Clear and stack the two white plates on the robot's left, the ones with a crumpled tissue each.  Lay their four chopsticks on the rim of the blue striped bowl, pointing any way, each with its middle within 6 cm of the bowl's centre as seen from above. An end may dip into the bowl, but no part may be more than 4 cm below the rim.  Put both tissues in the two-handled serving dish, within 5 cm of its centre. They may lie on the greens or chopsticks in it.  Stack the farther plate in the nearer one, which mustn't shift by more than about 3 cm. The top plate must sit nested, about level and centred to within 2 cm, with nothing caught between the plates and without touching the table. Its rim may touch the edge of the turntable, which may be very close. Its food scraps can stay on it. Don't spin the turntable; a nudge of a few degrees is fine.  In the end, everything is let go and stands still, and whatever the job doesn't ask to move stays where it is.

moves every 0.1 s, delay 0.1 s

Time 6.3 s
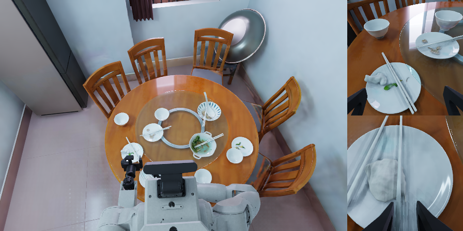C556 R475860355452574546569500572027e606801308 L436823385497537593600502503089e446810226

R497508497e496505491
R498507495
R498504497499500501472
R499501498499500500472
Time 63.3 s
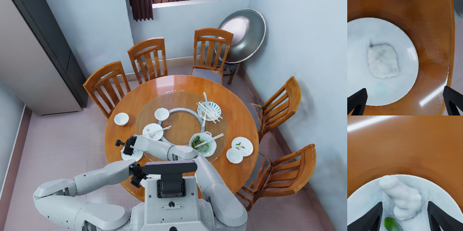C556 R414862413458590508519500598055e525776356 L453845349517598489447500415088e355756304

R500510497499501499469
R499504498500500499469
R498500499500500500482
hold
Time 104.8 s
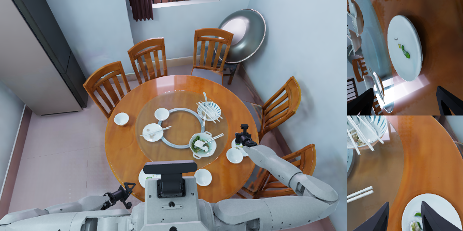C556 R621817423498562578600501502039e659730293 L438844339566554553458584467085e343734267

hold
hold
hold
hold
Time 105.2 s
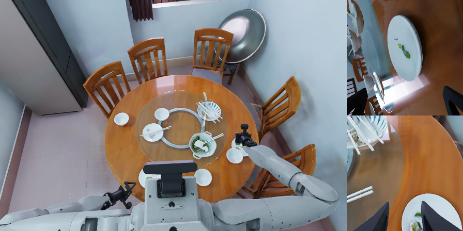C556 R621817423498562578600501502039e659730293 L438844339566554553458584467088e343734267

hold
hold
hold
hold
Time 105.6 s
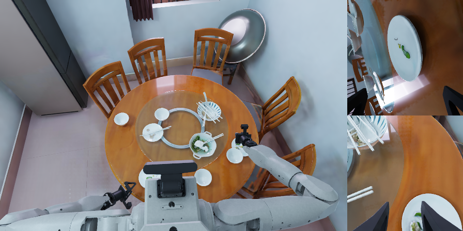C556 R621817423498562578600501502039e659730293 L438844339566554553458584467088e343734267

hold
hold
hold
hold
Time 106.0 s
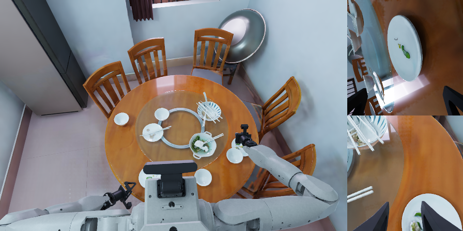C556 R621817423498562578600501502039e659730293 L438844339566554553458584467088e343734267

hold
hold
hold
hold
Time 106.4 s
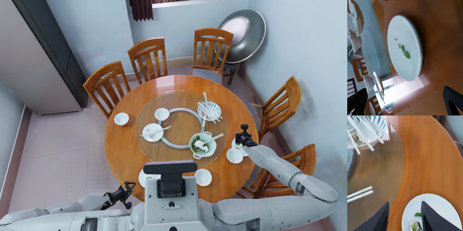C556 R621817423498562578600501502039e659730293 L438844339566554553458584467088e343734267

done
